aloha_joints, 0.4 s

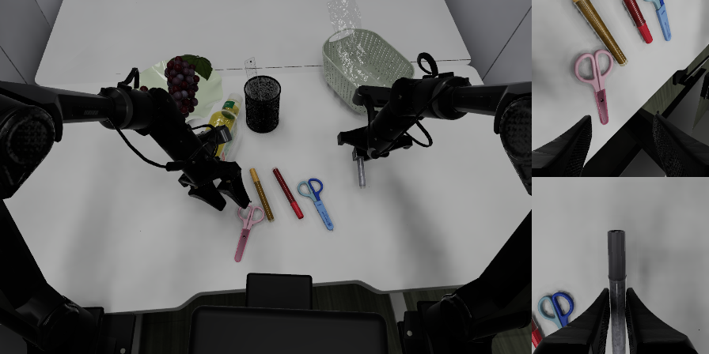R joints 13 106 -56 10 33 2, 343 -211 67, 22 15 -96, 4 -99 -14, 14. L joints -26 108 -58 -46 60 26, 217 55 92, -34 -54 -77, -24 -74 63, 57. Camera -114 -1 697, 54 -1 -84, -1 -100 1
[-0.457, 1.886, -1.015, -0.808, 1.040, 0.446, 0.58, 0.235, 1.851, -0.970, 0.182, 0.579, 0.027, 0.14]

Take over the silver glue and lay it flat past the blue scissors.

[-0.537, 1.890, -1.042, -0.675, 0.995, 0.264, 0.58, 0.130, 1.817, -0.878, 0.081, 0.631, 0.006, 0.00]
